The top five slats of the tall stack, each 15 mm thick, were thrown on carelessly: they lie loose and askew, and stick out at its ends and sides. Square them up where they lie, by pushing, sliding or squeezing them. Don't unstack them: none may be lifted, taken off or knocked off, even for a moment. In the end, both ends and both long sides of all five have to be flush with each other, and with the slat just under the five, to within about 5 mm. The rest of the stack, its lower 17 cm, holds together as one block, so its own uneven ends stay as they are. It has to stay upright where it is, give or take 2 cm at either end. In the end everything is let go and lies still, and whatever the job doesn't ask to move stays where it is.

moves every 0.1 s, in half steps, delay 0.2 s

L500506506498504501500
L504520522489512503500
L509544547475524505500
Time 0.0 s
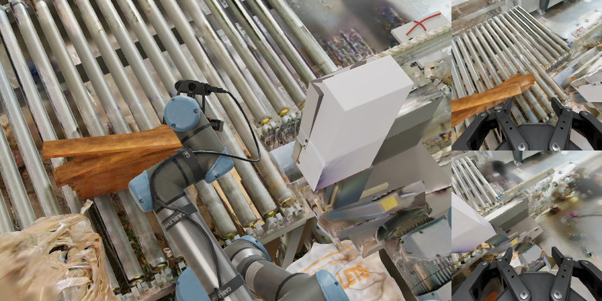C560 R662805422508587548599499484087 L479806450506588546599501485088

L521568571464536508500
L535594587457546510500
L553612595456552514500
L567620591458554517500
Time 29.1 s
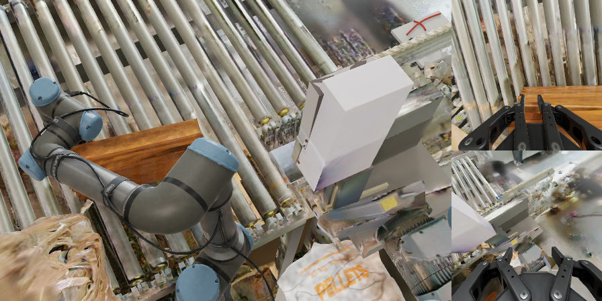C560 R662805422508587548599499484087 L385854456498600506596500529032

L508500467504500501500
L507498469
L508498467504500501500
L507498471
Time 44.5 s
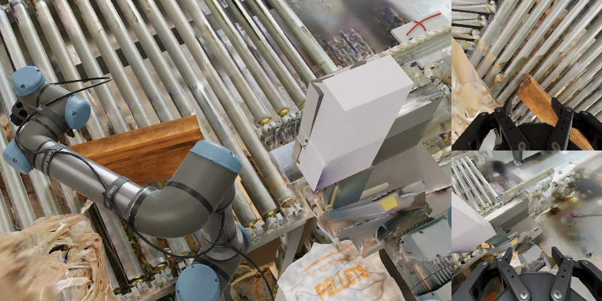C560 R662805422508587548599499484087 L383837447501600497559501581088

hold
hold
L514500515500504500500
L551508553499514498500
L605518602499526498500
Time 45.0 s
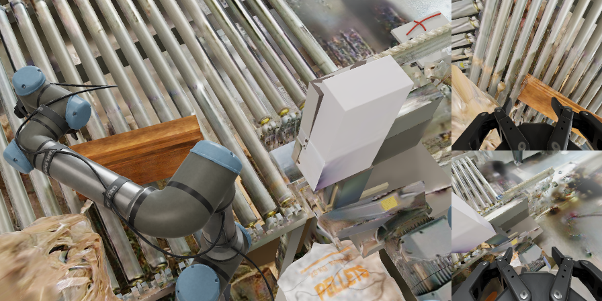C560 R662805422508587548599499484087 L384837448501600497564501577088

L660528637497538495500
L704534650497546495500
L735538643493550494500
L746536621495548496500
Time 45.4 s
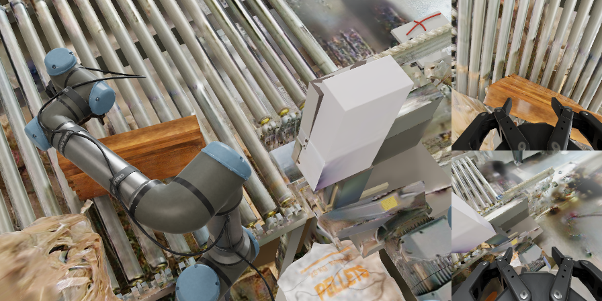C560 R662805422508587548599499484087 L409841469503600495579501561088

L732532590495544496500
L691526559497536497500
L624518531497524497500
L555508512498510499500
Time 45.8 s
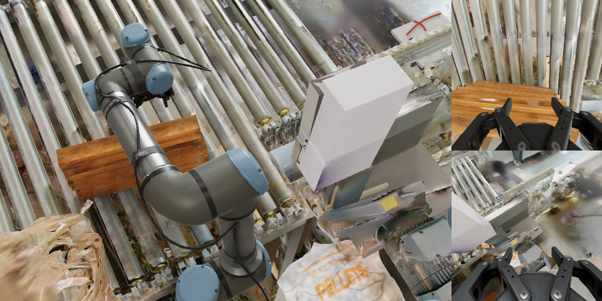C560 R662805422508587548599499484087 L452847488503600491593500536088

L514504502
L500502500
hold
hold
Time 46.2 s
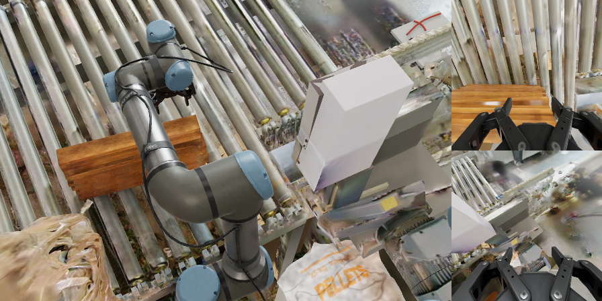C560 R662805422508587548599499484087 L458848489503600491595500532088

hold
L500514500496502499500
L501524498494504498500
L499534496492504498500
L499530496492504498500
L499532498492504498500
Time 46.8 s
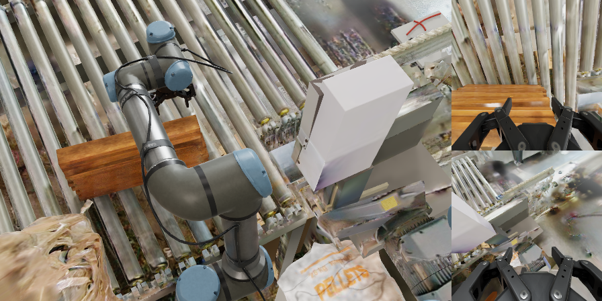C560 R662805422508587548599499484087 L458851489504599488595500531088

L501530496490504497500
L501532496492504498500
L501530496492504498500
L502528492
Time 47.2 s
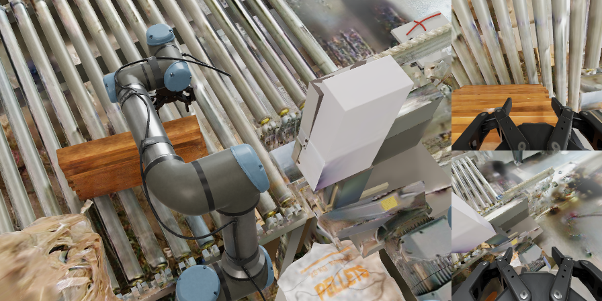C560 R662805422508587548599499484087 L458857488505598482596500529088

L503528488
L503520490
L505508485
L506500479502500501500
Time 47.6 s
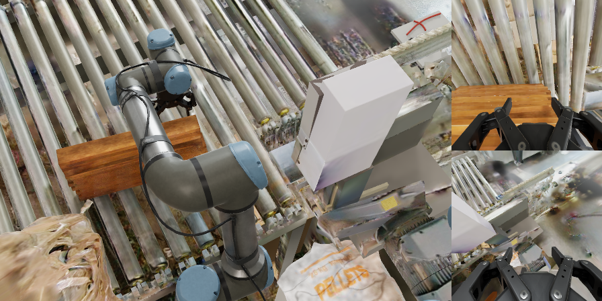C560 R662805422508587548599499484087 L459862487506598480596500527088

L509498469506500502500
L509496471508500502500
L508496473
L507496475504500501500
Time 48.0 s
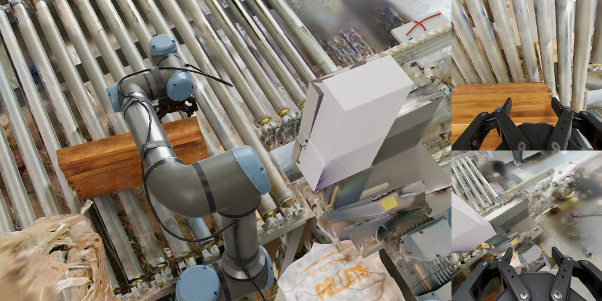C560 R662805422508587548599499484087 L460862481504598483596500527088

L508496473506500502500
L509496476
L505498483
L503500488
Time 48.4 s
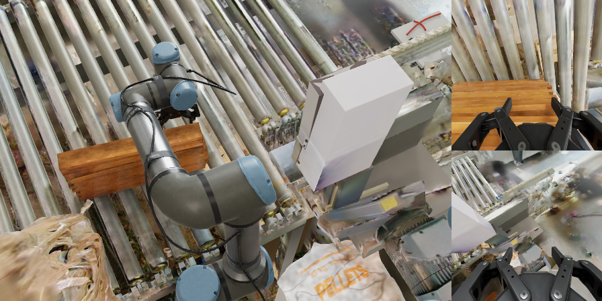C560 R662805422508587548599499484087 L462862477504599486596500527088

L502500492
L501498496
L498490508
L495484515
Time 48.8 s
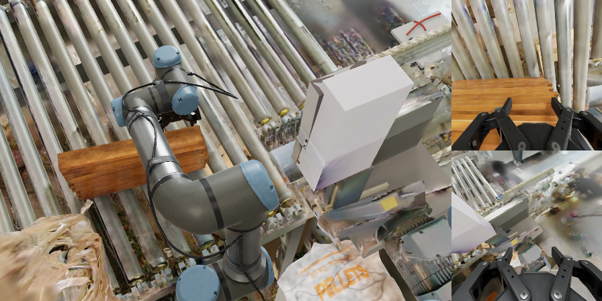C560 R662805422508587548599499484087 L462862476504599486596500527088

L504440520508512502500
L516404515515524505500
L536384490522534504500
L546396466522536504500
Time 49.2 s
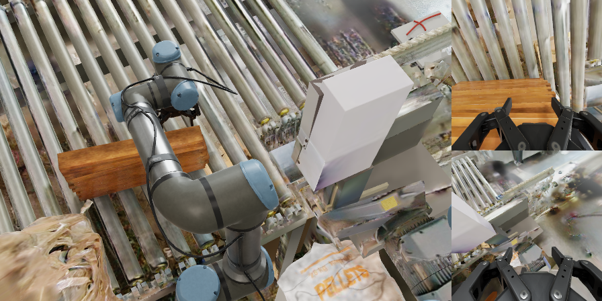C560 R662805422508587548599499484087 L463853479502599490598500521088

L541436460514528502500
L526470474508516502500
L515496484502508501500
L513494485502508499500
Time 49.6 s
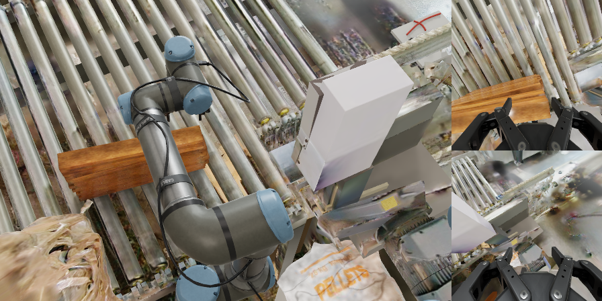C560 R662805422508587548599499484087 L469839473499600500600501503088

L511494484502508499500
L510496486
L510496488502504501500
L509496490
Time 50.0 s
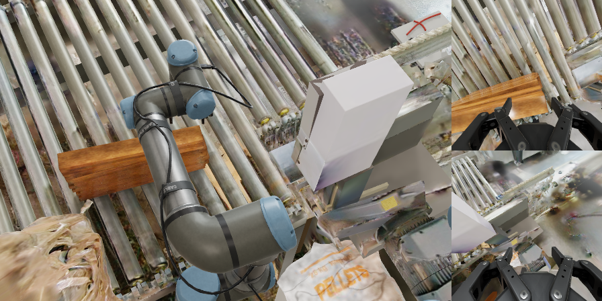C560 R662805422508587548599499484087 L471838470499600501600501499088

L509496490500506500500
L507498492
L507498492500504500500
L506498493502504501500
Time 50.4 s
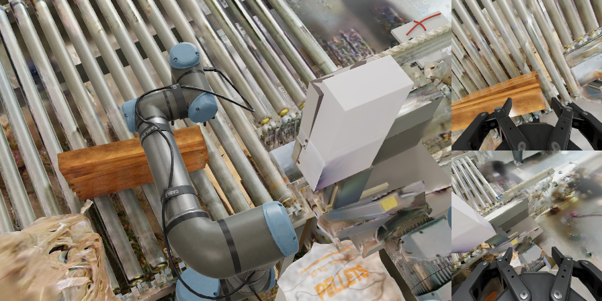C560 R662805422508587548599499484087 L472838469499600501600501496088

L506498493
L506498495
L504498495
L504498495500502500500
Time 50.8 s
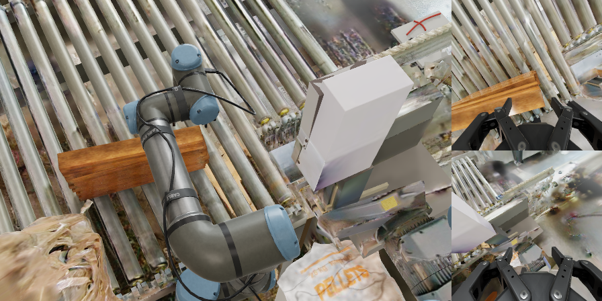C560 R662805422508587548599499484087 L473837468499600502600501495088

L504498495
L506498495
L506500495500502500500
L506500495
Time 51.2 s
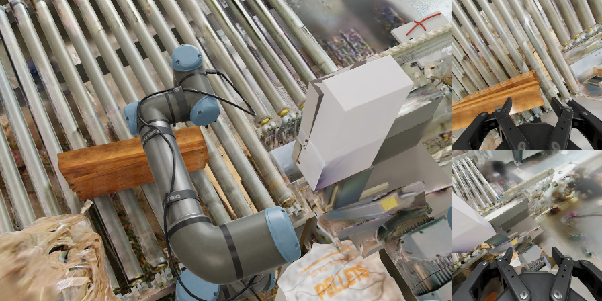C560 R662805422508587548599499484087 L474837467499600502600501494088

L504500495502504501500
L504498495
L504498495
L504498495
